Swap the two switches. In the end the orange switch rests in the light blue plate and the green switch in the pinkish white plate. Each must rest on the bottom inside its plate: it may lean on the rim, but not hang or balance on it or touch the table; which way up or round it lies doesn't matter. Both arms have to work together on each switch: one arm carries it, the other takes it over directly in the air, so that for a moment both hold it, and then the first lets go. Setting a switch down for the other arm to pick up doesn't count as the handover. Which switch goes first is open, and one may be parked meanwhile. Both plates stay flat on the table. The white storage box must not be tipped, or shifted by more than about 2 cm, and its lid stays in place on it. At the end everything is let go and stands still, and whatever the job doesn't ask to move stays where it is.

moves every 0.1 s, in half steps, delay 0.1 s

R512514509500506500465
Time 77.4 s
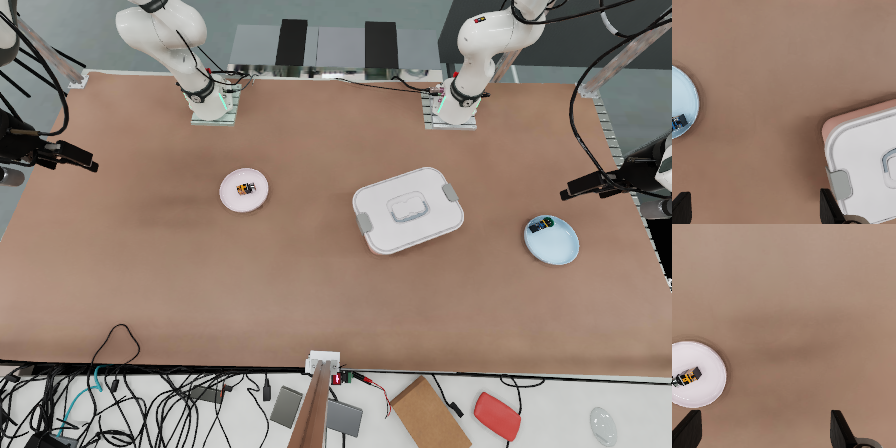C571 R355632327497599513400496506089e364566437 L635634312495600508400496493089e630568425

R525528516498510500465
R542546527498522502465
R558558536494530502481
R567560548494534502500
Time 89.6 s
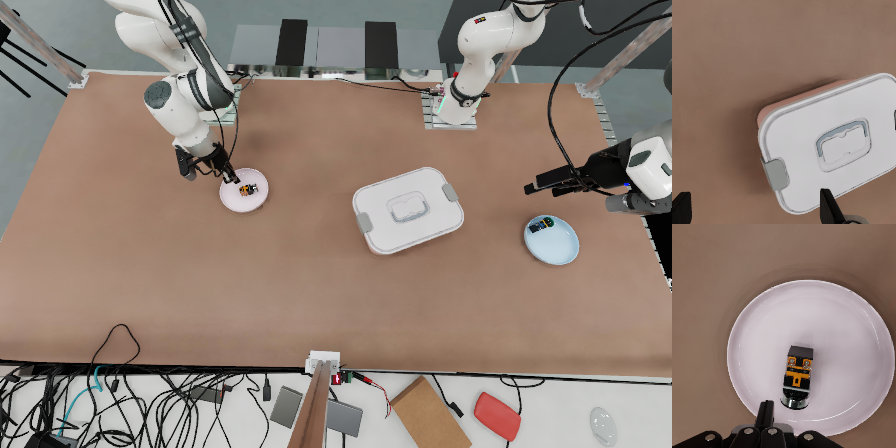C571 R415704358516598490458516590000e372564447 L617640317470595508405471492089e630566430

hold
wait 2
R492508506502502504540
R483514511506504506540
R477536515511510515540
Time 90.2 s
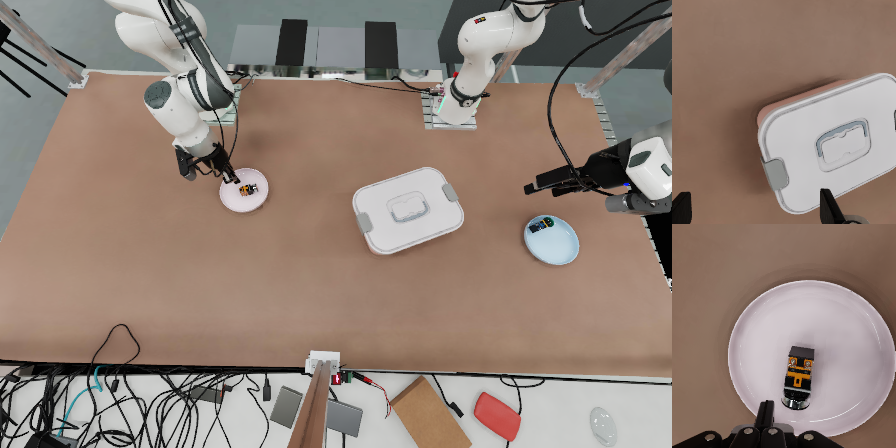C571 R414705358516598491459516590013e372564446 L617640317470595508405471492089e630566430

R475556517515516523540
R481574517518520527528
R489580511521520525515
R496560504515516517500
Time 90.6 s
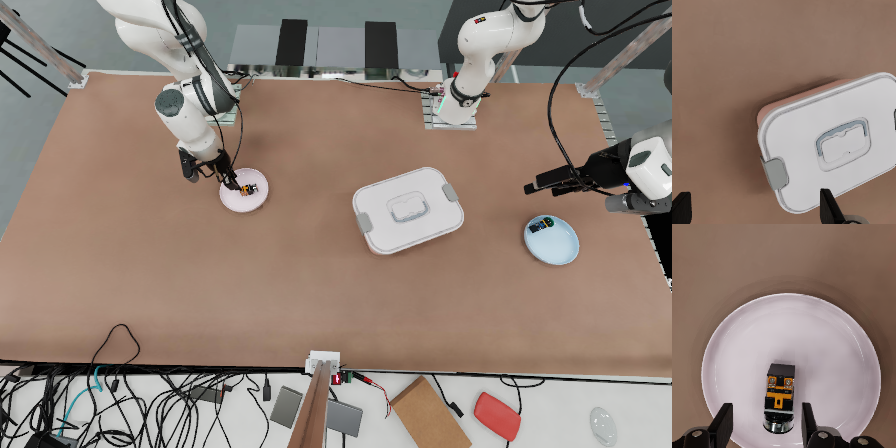C571 R411714361505600496464506593054e373566440 L617640317470595509405471492089e630566430

R496552498511512511500
R494546496506508508500
R492540496502504508500
R492532496500504506500
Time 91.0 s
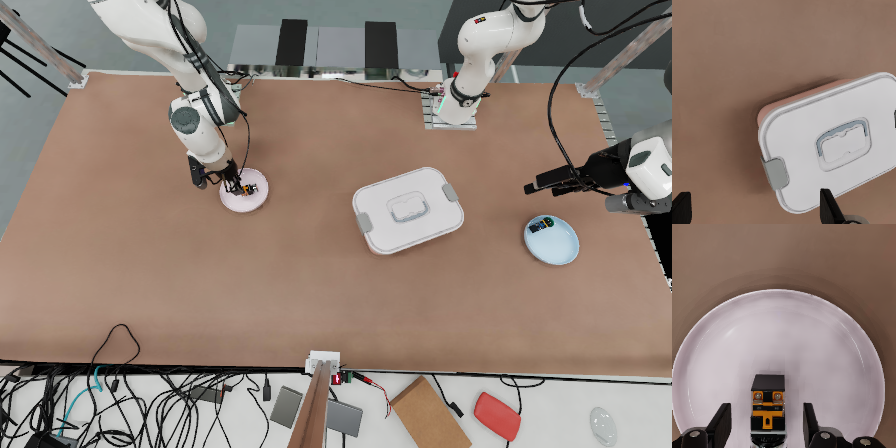C571 R412722361502600501466500594054e375569431 L617640317470595509405471492089e630566430

R492528496500504506500
R492522494500504504500
R492520494498504504500
R494520494498504504500
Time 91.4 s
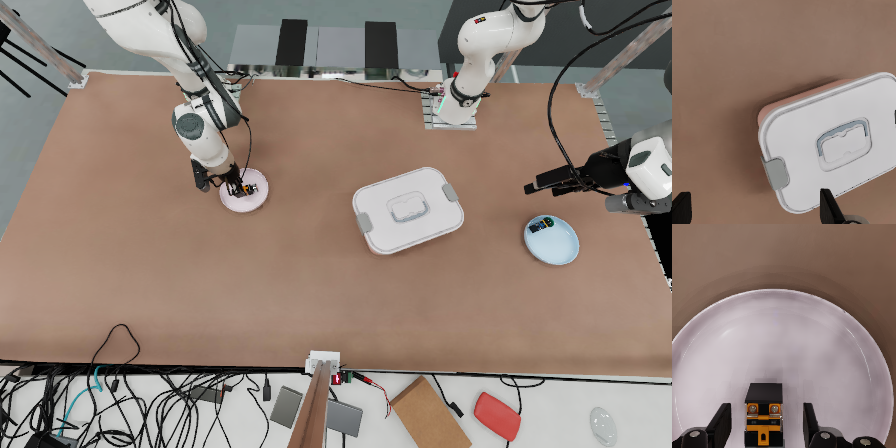C571 R412726361502600501467499594054e375570427 L617640317470595509405471492089e630566430

R494516494498504506500
R494516496498504506500
R496516496498504504500
R496512496
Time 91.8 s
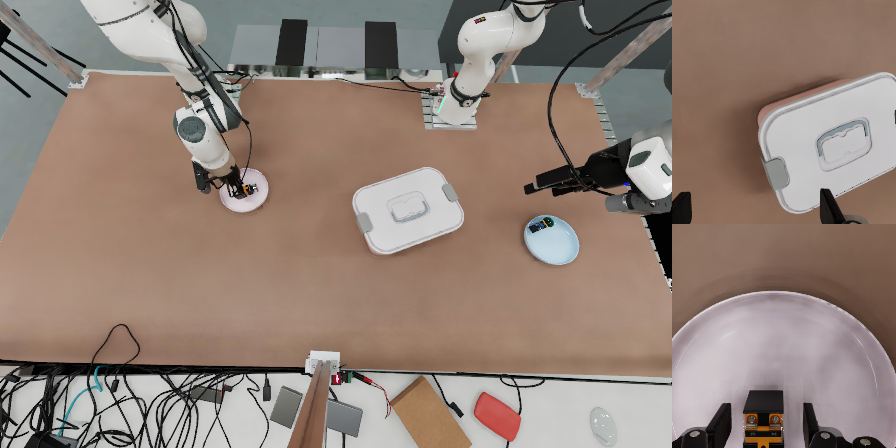C571 R411728361502600501467500594054e376572425 L617640317470595509405471492089e630566430

R496508496
R496504496
R496500496
R496500498498502506500
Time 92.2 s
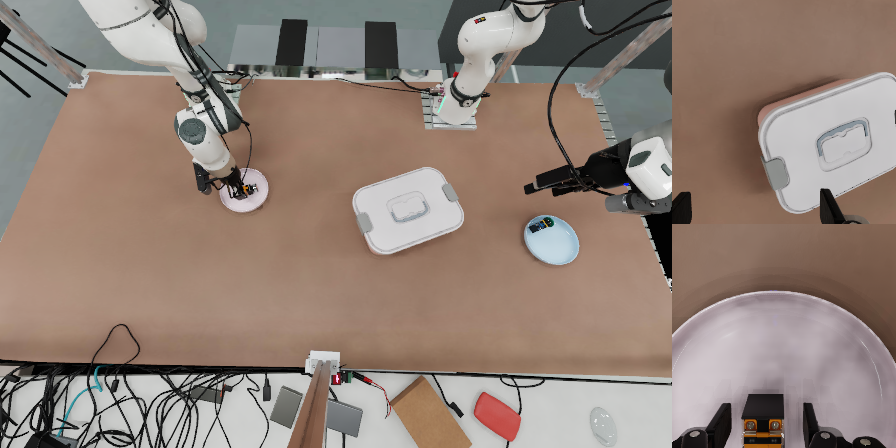C571 R411729361502600501467500594054e376572423 L617640317470595509405471492089e630566430

hold
hold
hold
hold
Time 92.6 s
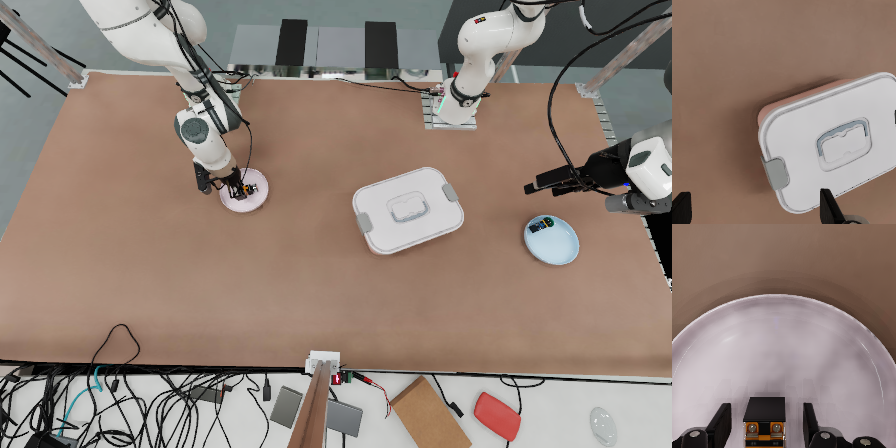C571 R411729361500600500468500595054e376572423 L617640317470595509405471492089e630566430

hold
hold
hold
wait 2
R500498500500500500460
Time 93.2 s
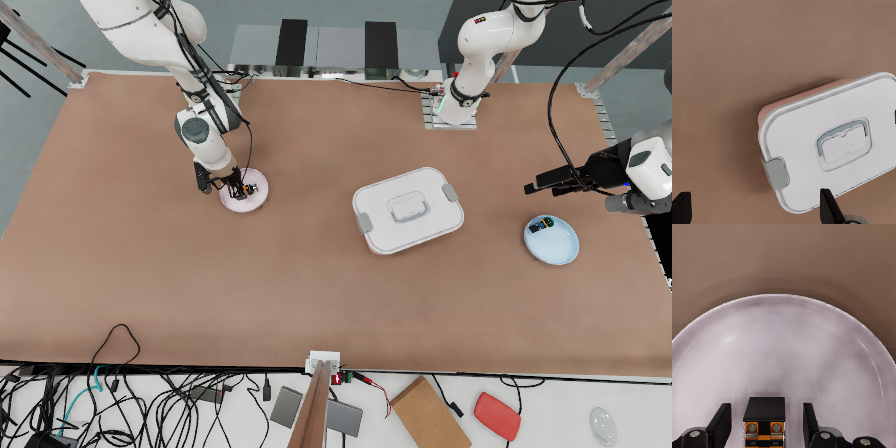C571 R411729361500600500468500595054e376572423 L617640317470595509405471492089e630566430

R500498500500500500460
R500498500500500500460
R500498500500500500462
R500500502502500500471
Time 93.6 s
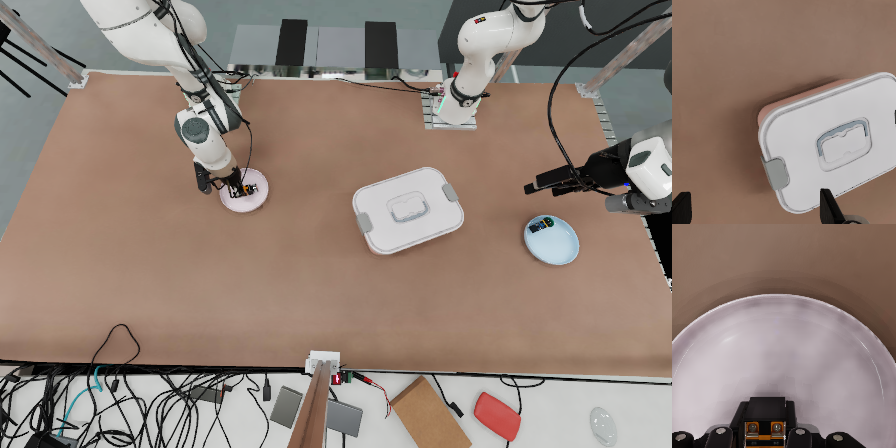C571 R411729360500600500468500595029e376572423 L617640317470595509405471492089e630566430

R500500502502500500471
R500500502502500500471
hold
hold
hold
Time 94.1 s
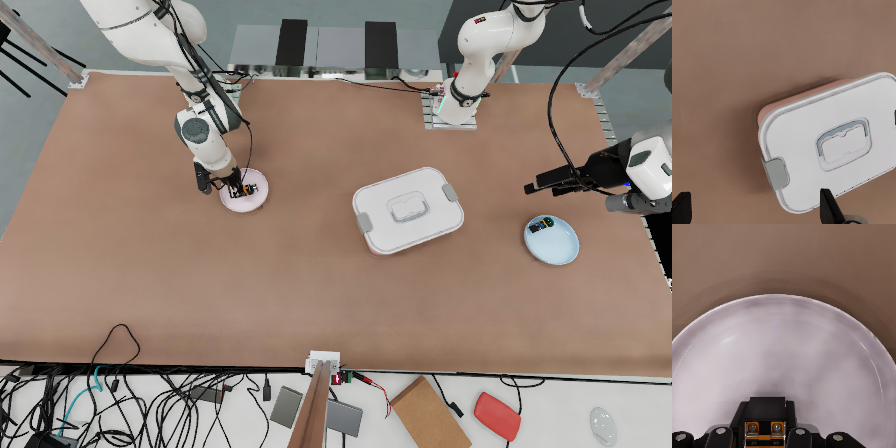C571 R411729361500600500468500595029e376572423 L617640317470595508405471492089e630566430

hold
R502478500 L488504505500500504500
R502458500 L475508511500500508500
R506428498494496494490 L461512518499500516500
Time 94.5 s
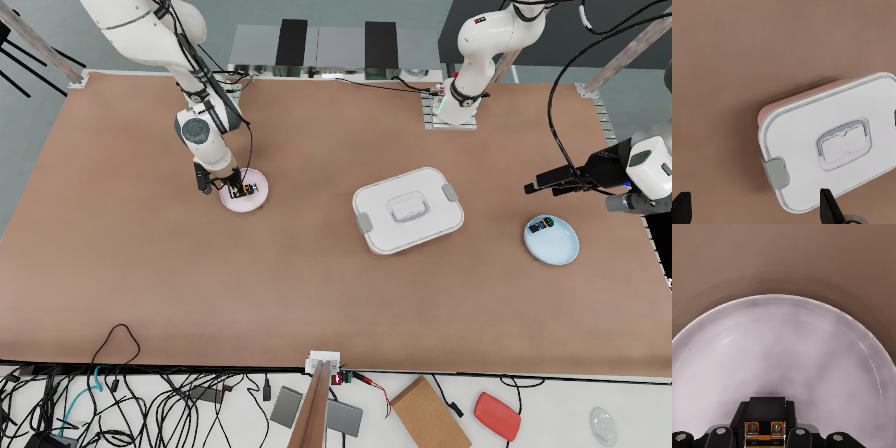C571 R411729361500600501468499595029e376571425 L617640317470595509405471492089e630566430

R506402498491492487490 L446516525499500522500
R502386500487488485490 L440520528496500528500
R504382504481482481490 L436522530494500530500
R510384509477478477490 L434524528492500532500
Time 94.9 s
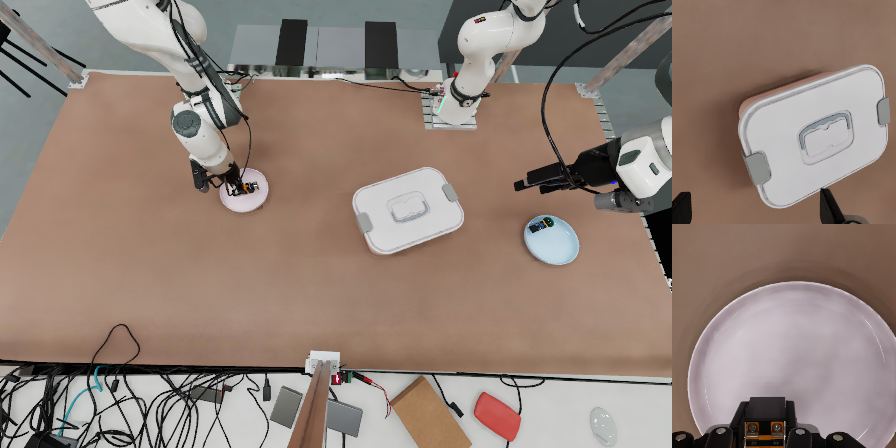C571 R415717357508600497465505594029e375568433 L609642320461591510408462491089e629566432

R507404514479480479490 L445520523490500527500
R517412509477480479490 L445520523490500529500
R530418506475480476490 L443520523490500531500
R532430504477482479490 L449518519490498527500
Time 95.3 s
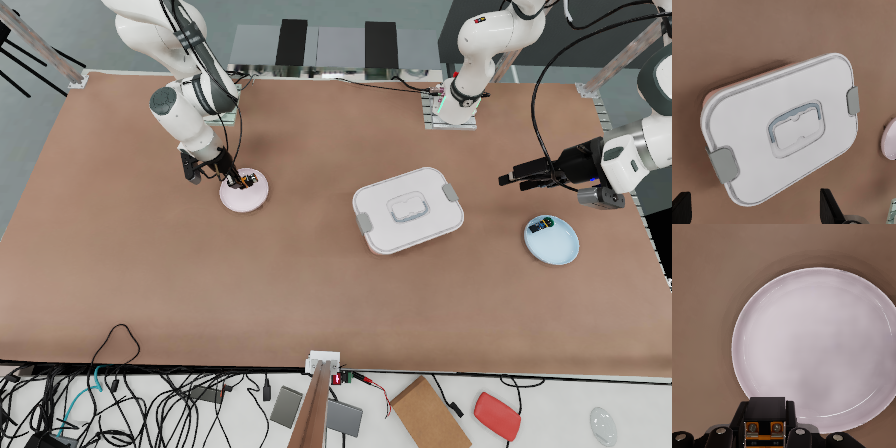C571 R420704357521597490458518589029e373565445 L601644324449585510414450492089e628565435

R540432496475480476490 L447520521490498527500
R545432491471480476490 L443520521488498529500
R537440490473482478490 L449518517488498527500
R543438487473482476490 L447520519488496527500
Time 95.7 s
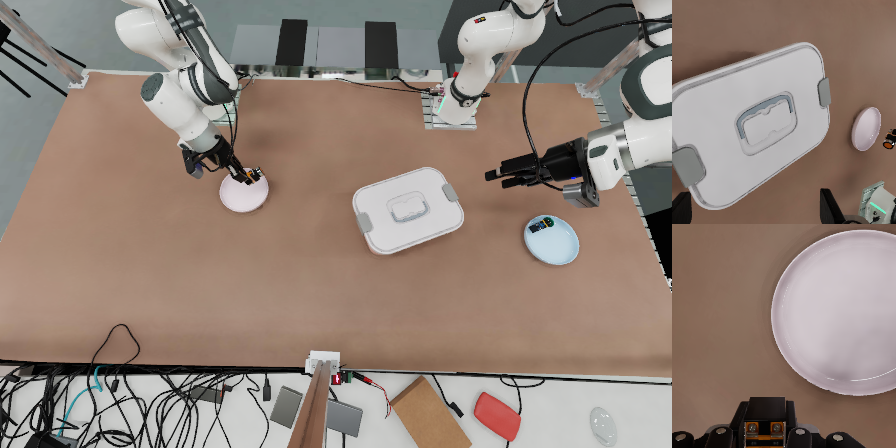C571 R429696356535592484453532582029e372564451 L593646328439578510421439493089e628564437

R551436481473482474490 L443518519488496529500
R545440479475484478490 L449516517488496525500
R552440475473484476490 L447518517490496525500
R558440473473484474490 L445516517490494527500
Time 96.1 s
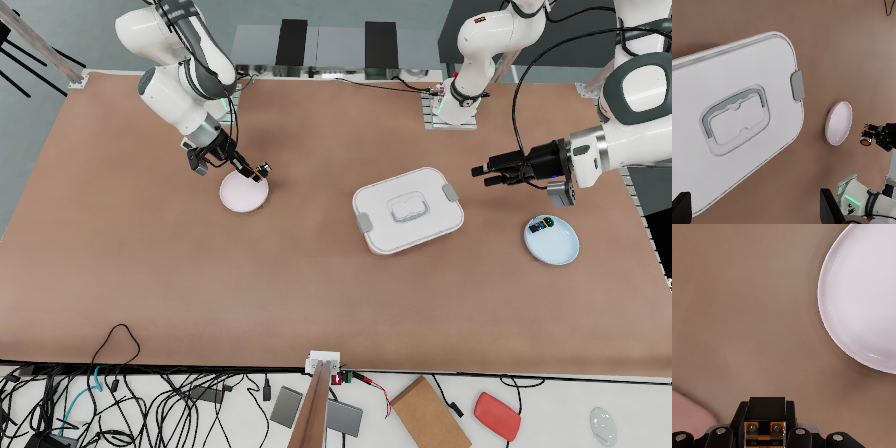C571 R438688354548585479451546574029e371563452 L585648331429570510429430493089e627564438

R552448475475486476490 L451514513490494525500
R556450473475484476490 L449516515488494525500
R564452474475482474490 L445516515488494527500
R556462475479484479490 L451514513489494523500
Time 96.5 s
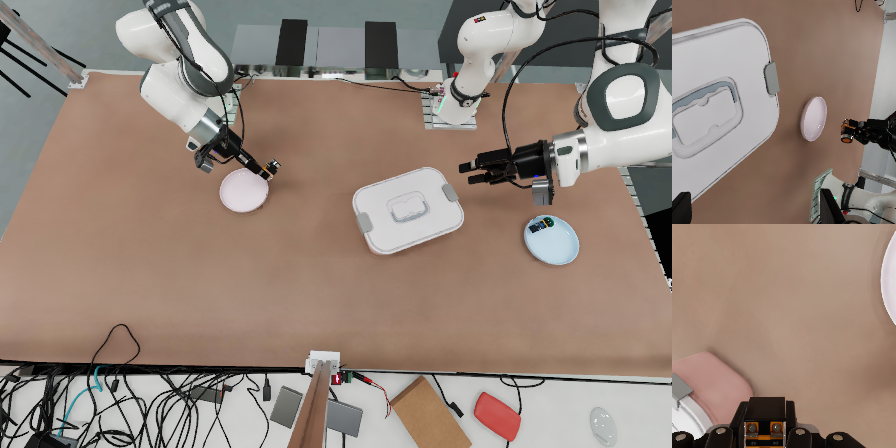C571 R448680352561575475453560564029e371563452 L577650334421560509439421494089e627564439

R560464470479484477490 L449516515490492525500
R566468468477482477490 L447516513490492527500
R558476467479484479490 L455516511491492523500
R562478466479484479490 L451518511491492523500
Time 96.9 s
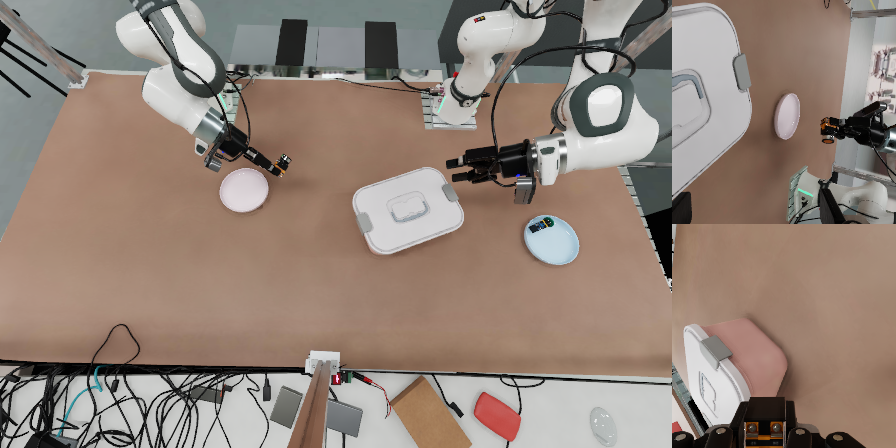C571 R459673350573563475456572553029e372564450 L569651337414550509450414495089e626564439

R568476464477484477490 L447518509490492525500
R560480468479486479490 L454516505491492523500
R564480466477486477490 L452520505492492526500
R568480464477486477490 L448522505492492528500
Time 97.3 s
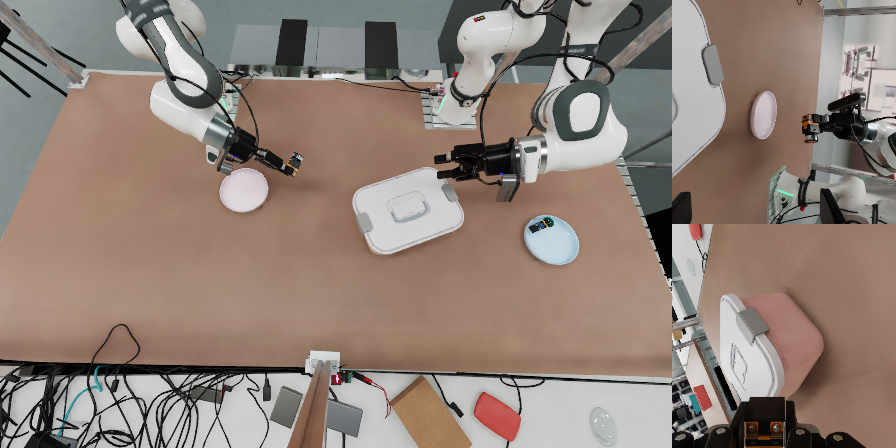C571 R470669347583551477461582542029e375565445 L561652341409540507460408496089e626564438

R560482466479488479490 L454522501494492526500
R564484466479488479490 L450524503494494528500
R570484464477486477490 L446522501494494530500
R562488468479488479490 L452518499494494528500
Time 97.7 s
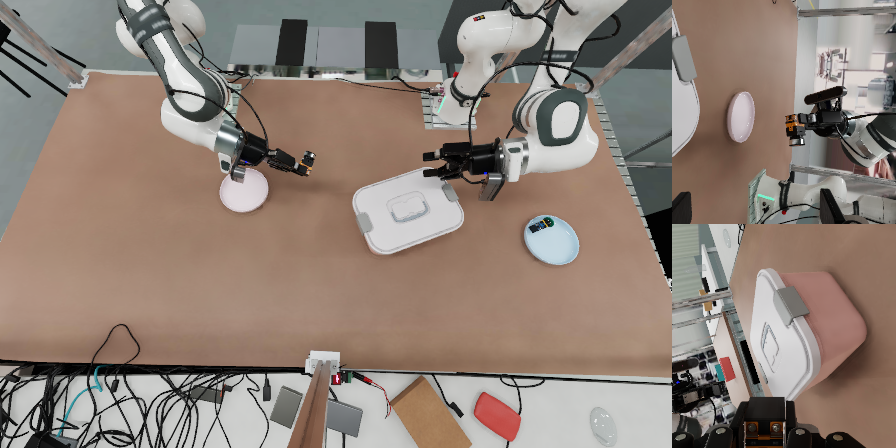C571 R481664346591537481469590531029e378567439 L553653343404529506471404497089e625564436

R568490466477488477490 L448520499496494528500
R574490464475488474490 L446518499496494530500
R564494466479490479490 L452518497496494526500
R570498466479488479490 L448518497496494528500
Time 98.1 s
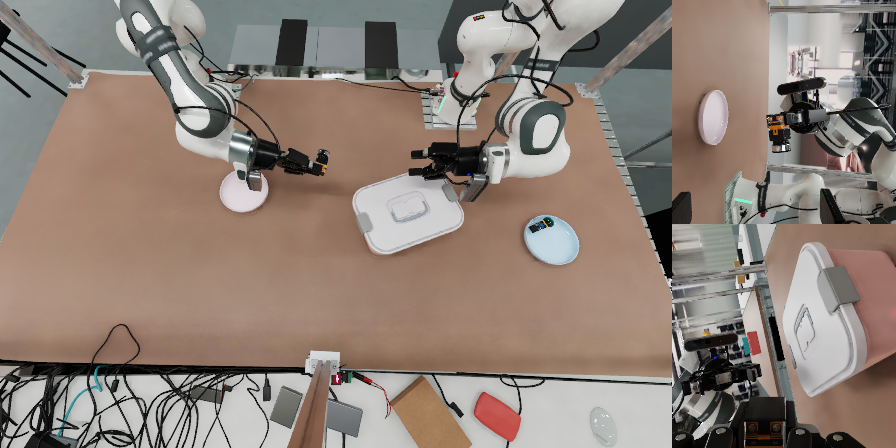C571 R492660344596523486480596520029e382570431 L544654345402516506483401498089e625566431

R578498469477488477490 L444518495496492530500
R572498470479490477490 L450516493494492526500
R580504473479490479490 L444520493497492520500
R586508475479490479490 L442518491497492516500
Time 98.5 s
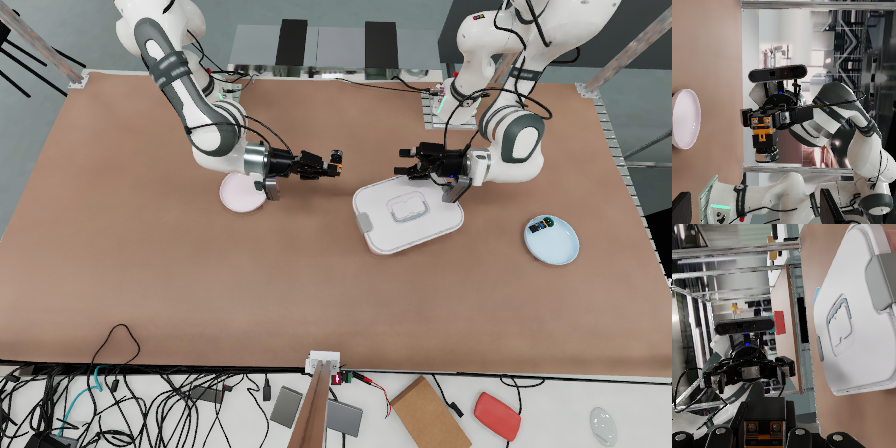C571 R503658342599510494490599510029e387575423 L536655347400505507495400499089e624568426

R588506477481492481490 L441514488497492512500
R563508478485496485490 L457512485496492508500
R557510477490500491490 L469512478496492506500
R549510479492504496490 L482514473496490502500
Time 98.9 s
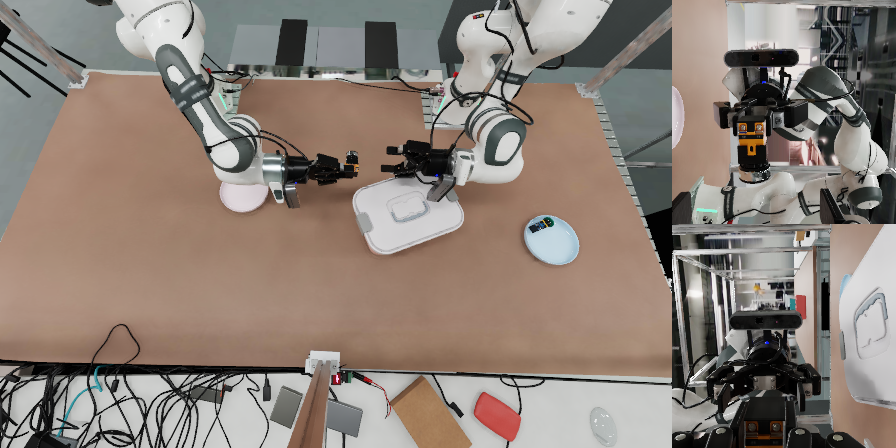C571 R514658341600502499499600503029e392581416 L528655350400500508499400499089e622569424

R545506481494506498490 L486516469498490502500
R541506482494506500490 L486518469498490502500
R535510482496506502490 L484520471498490500500
R529514480496508504490 L486520471498490500500
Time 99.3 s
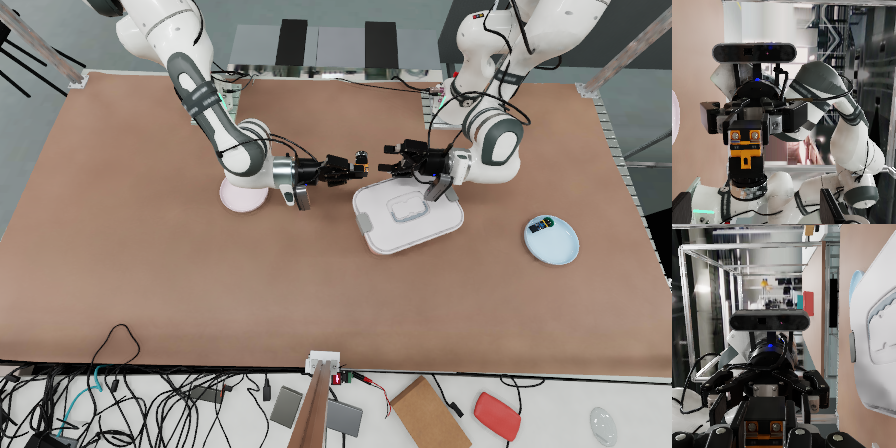C571 R520656341600499501501600502029e395584414 L527654349400500508500400499089e622569423

R527516480496508504490 L486520471496490500500
R525518481496508504490 L488520471496490500500
R523518481498508502490 L488520469498488500500
R523518481498508502490 L488520469498488500500
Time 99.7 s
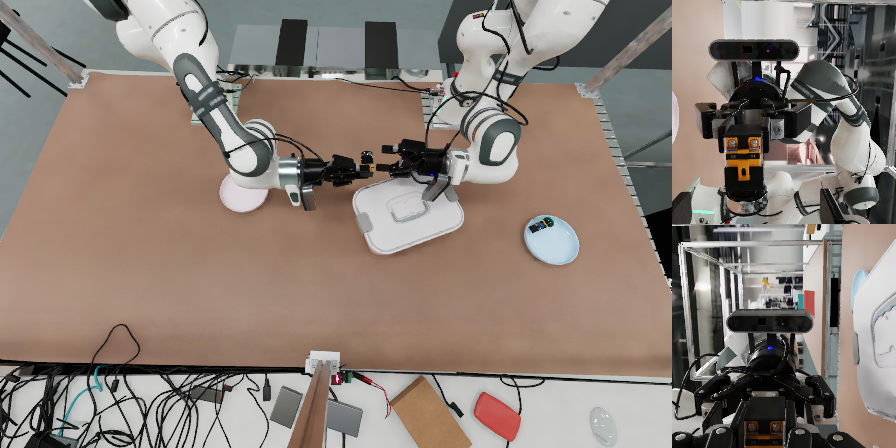C571 R524656341600499501501600502029e396585413 L526654349400500508500400499089e622569423

R517518481498508504490 L490520471498490500500
R513518481496508504490 L492522471498490500500
R507516480496508504490 L494522472498490500500
R505514482498508504490 L496522470498490500500
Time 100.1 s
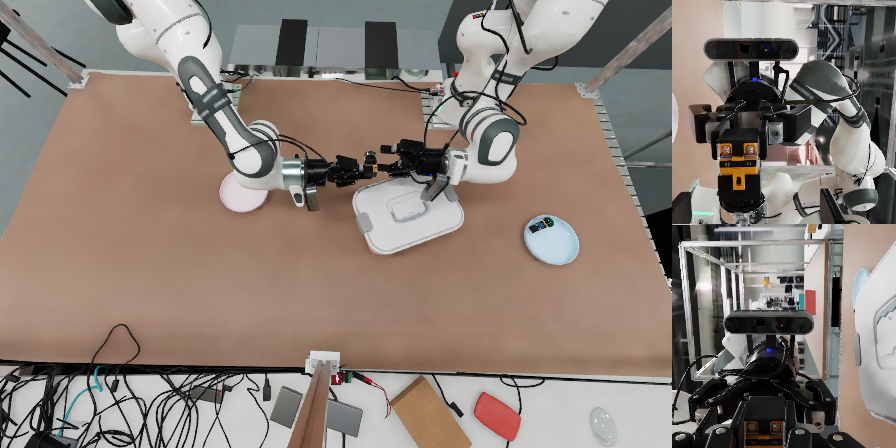C571 R525656341600498501502600502029e397586413 L525654350400500508500400499089e621569423

R503516482498508504490 L496520470496490500500
R503516484498508504490 L495518476496492500500
R503514486498508504490 L495512486
R502510492 L496506492
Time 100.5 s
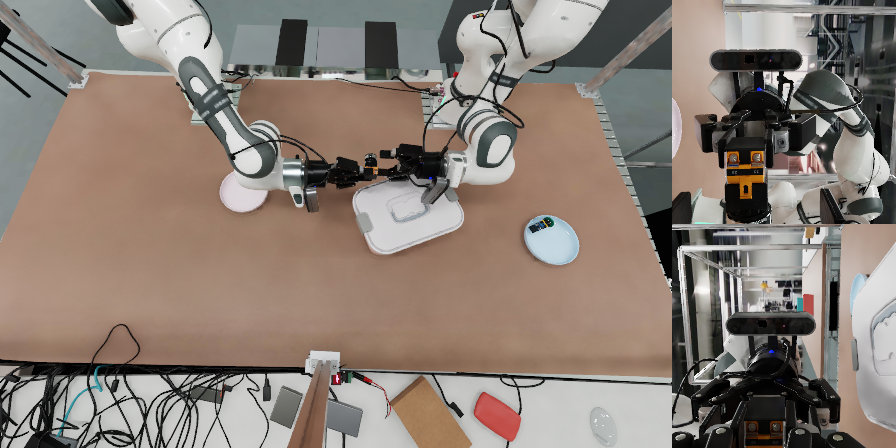C571 R525658339600500498500600501029e397586413 L525657346400500504500400500089e621570421

R502504496
hold
L502496502
L502496502
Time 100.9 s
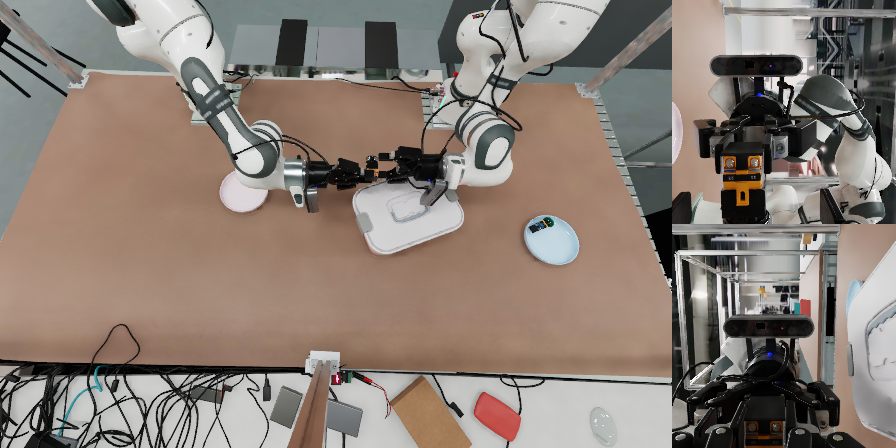C571 R526658339600500497500600501029e398587413 L524657345400500503500400501089e621570420

L502498504
L502498504
L502498504
L502498504
L502498504
L502498504
L502498504
L502498504
L502498504
L502498504
L502498504
L502498504
L502498504
L504500504
L502500504
L502502502
hold
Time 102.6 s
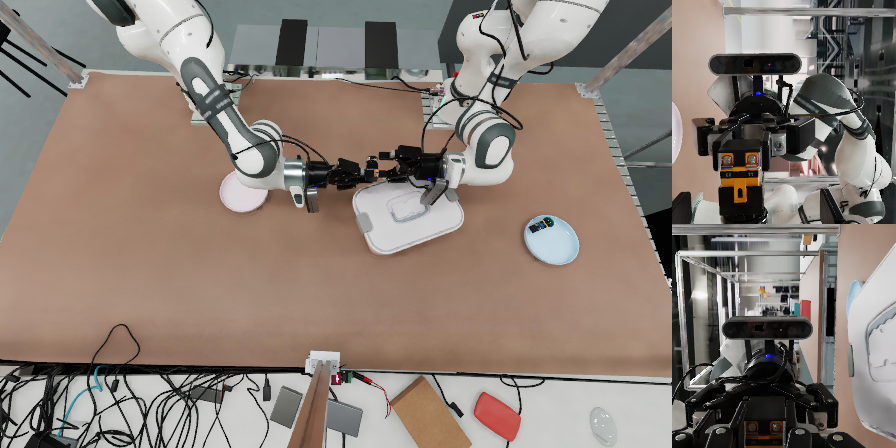C571 R526658339600500497500600501029e398587413 L524657346400500503500400501089e621570421

L502506498502500500460
L504512498502500500460
L504514498502500500460
L502512496500500500460
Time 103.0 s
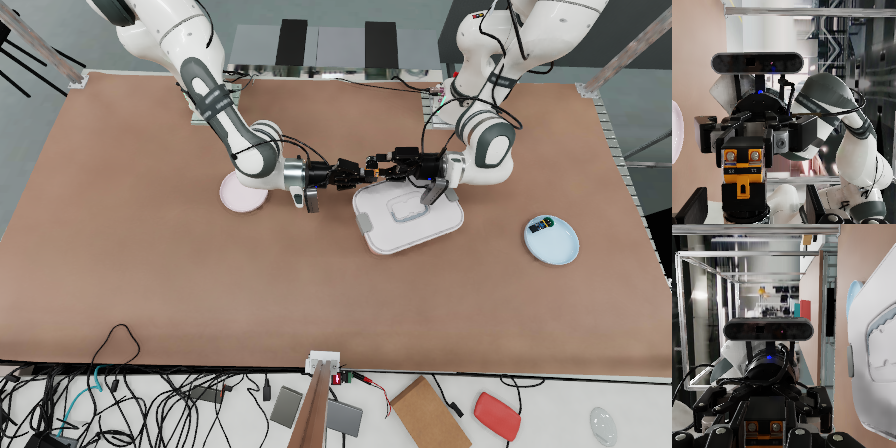C571 R526658339600500497500600501029e398587413 L525658346400501503499400500056e621570421

L502508494500500502460
L502506494500500502460
L500500496500502504465
R498502504 L500500496500502504467
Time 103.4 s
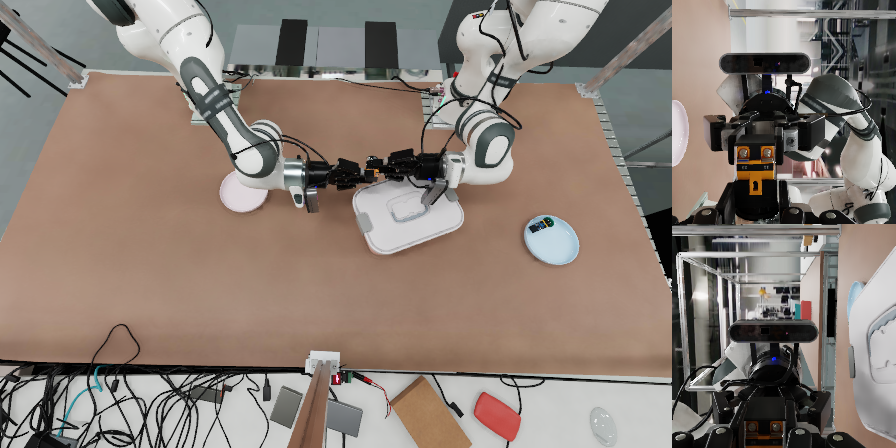C571 R526658338600500497500600501029e398586413 L525659346400502502498400500033e621570421

R498502504 L498500496500502504467
R498502504 L498500496500502504467
R498502504 L498500496
R498502504 L498500496
R500502502 L500498496
L500498494
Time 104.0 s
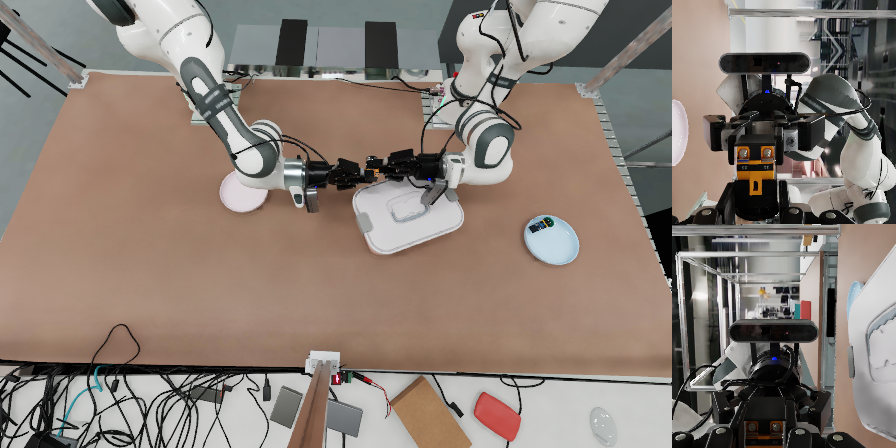C571 R526658339600500497500600501029e398586413 L525659346400501503499400500033e621570420

L500496494
L500496496
L500496496
L500496496
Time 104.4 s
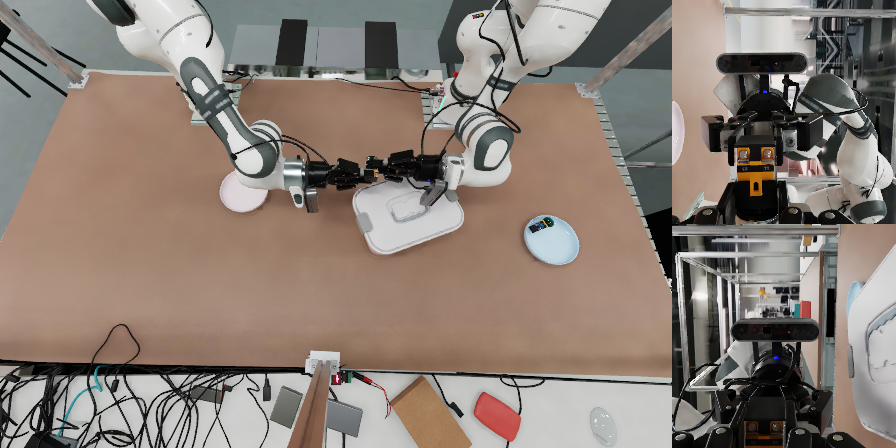C571 R526658338600500497500600501029e398586413 L525659346400499503501400500032e621571419

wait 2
R500502504
R502502504
R502502504
R502504504
R502504504
R502504504
R502504504
R502504504
R502504504500498500540
R500504504500498500540
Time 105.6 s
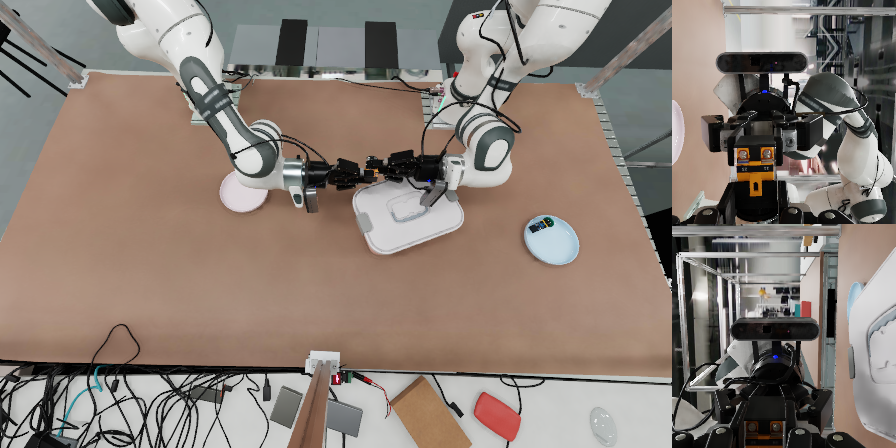C571 R526658338600500497500600501029e398586413 L525659346400500504500400501032e621571419

R500504504500498500540
R500500500500498500540
R500494494498500498539 L497508510
R501490490498500498526 L495510514
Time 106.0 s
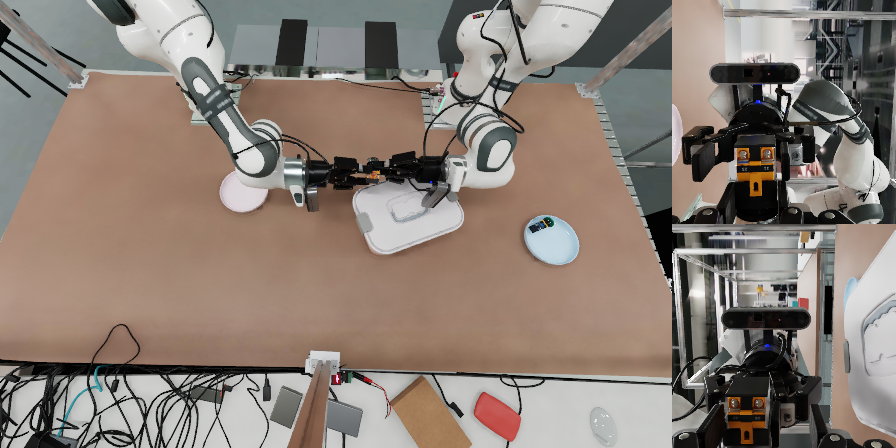C571 R526660340600501498499600501076e398586413 L525657344400499503501400500032e622571419

R501490490498500498513 L495510514
R501490488 L497510514
R499492490 L497510510
R498496492 L500508508
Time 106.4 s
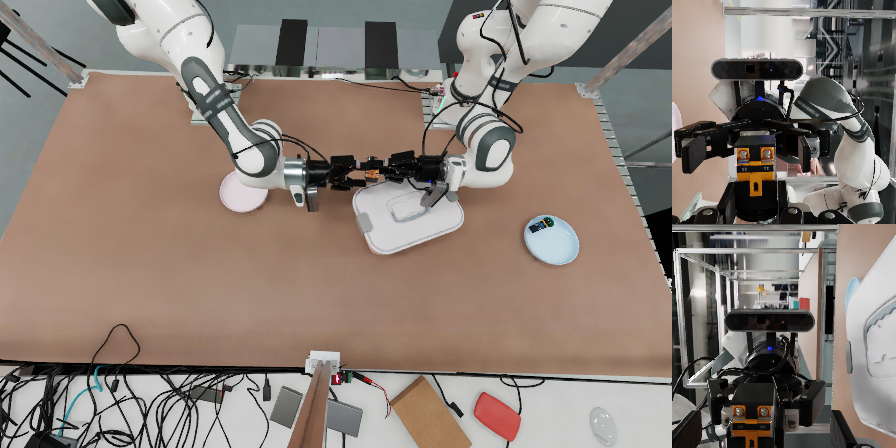C571 R526658339600501498499600500089e398586413 L525658345400499504501400499032e622571419

R498500494 L500506504
hold
hold
hold
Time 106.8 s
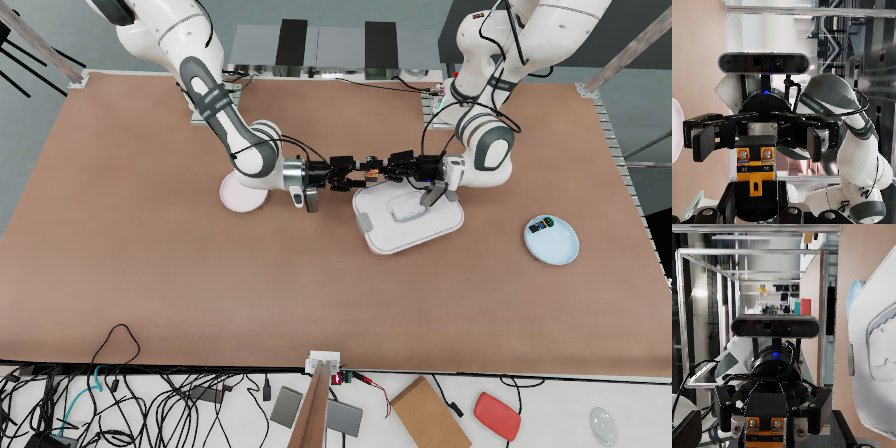C571 R525658339600500498500600500089e398586413 L525659346400500504500400500032e621571419

hold
L522498497
L542498497
L572500496496502496490
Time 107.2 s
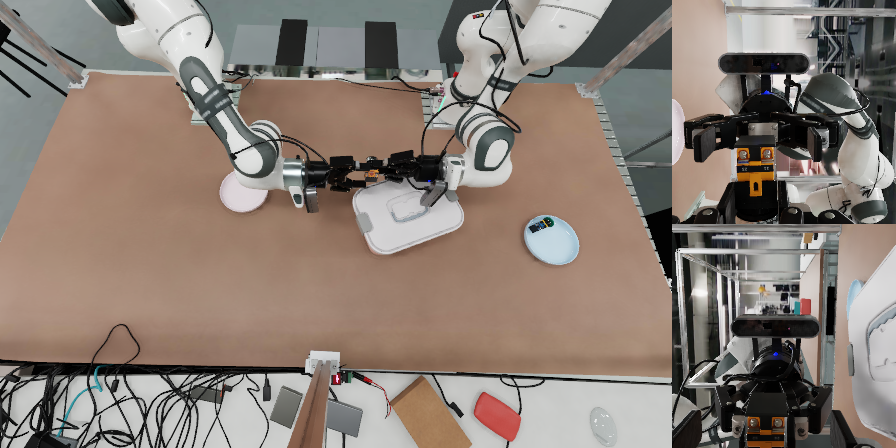C571 R525658339600500498500600500089e398586413 L526659345400500503500400500032e622571419

L594498500494506494490
L606492502492510492490
L584484505494508494490
L580484505491512489490
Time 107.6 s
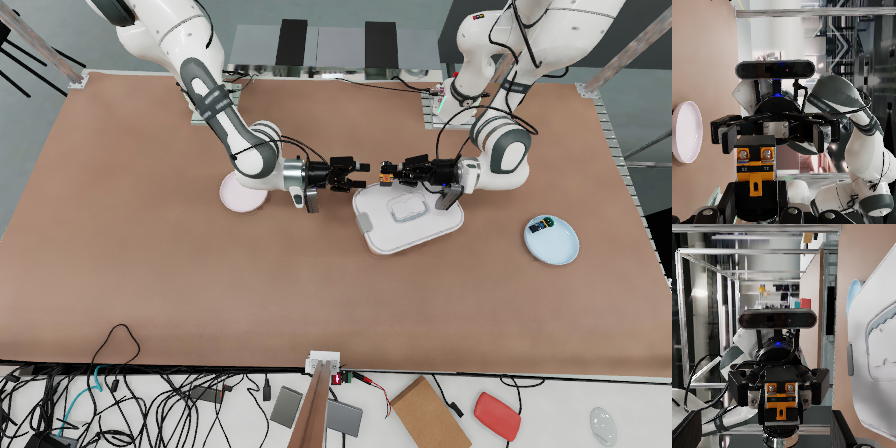C571 R526659339600500498500600500089e398587413 L539662343400505504495400503032e625570420

L580488507489516485490
L590490503487518483490
L574486498491514487490
L579488493491514487490
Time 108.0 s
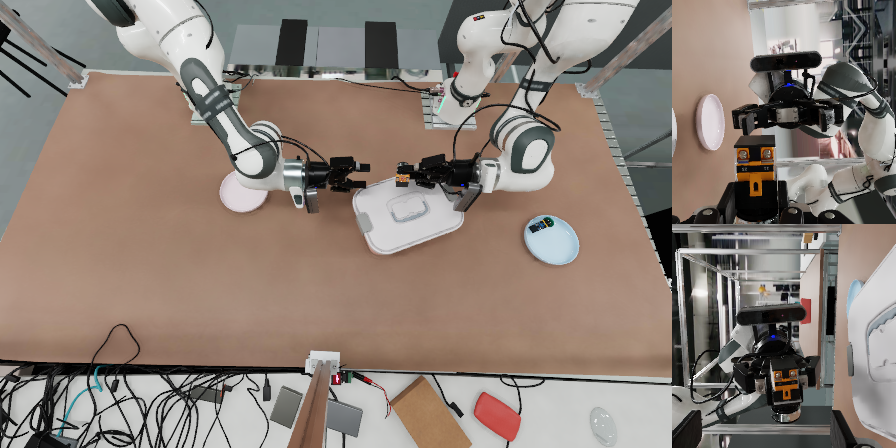C571 R526658339600500498500600500089e398587413 L550663343401514509487401510032e627570422

L583494493489518485490
L593496490487520481490
L575492490491516487490
L577496489491514487490
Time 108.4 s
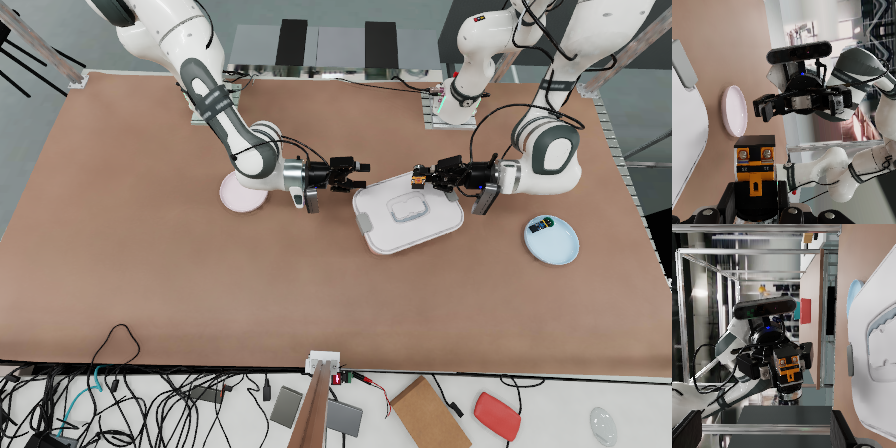C571 R526658339600500498500600500089e398587413 L562664342404524514479404518032e629569422

L581502489491516485490
L593506488487520481490
L577502489491516487490
L579502485491516487490
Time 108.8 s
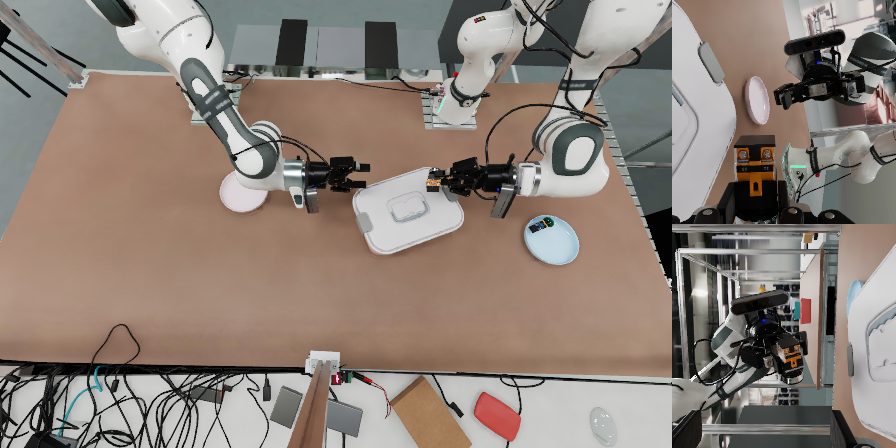C571 R526658339600500498500600500089e398587413 L573665340407533518472408526032e631569422

L583510485491518485490
L595514484489520481490
L577512485493516488490
L581514481493516488490
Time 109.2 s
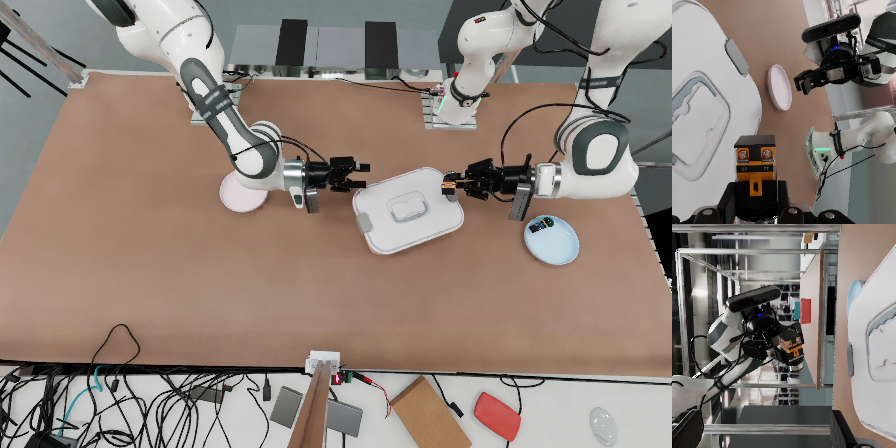C571 R526658339600500498500600500089e398587413 L584666338412543521465413534032e633570422

L585518481493518486490
L597522478491520483490
L579516481495518488490
L581516481495518488490
